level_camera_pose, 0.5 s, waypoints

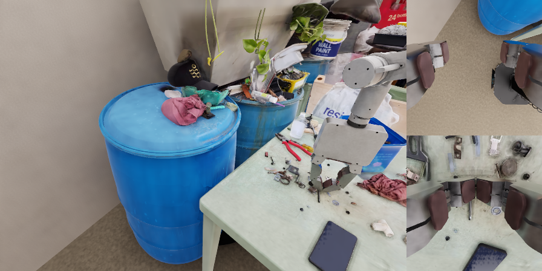R 442 571 488, 1 100 2, 91 0 -42, 13. L -511 307 212, 2 96 30, 100 -2 0, 102. Base. Camera 578, 0 56 83, 100 0 0
R611643372501600502591500458013 L372577303502596530600498500102 B500500500

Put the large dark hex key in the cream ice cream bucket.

R609643369501600502590500457012 L372577303502595530600498500102
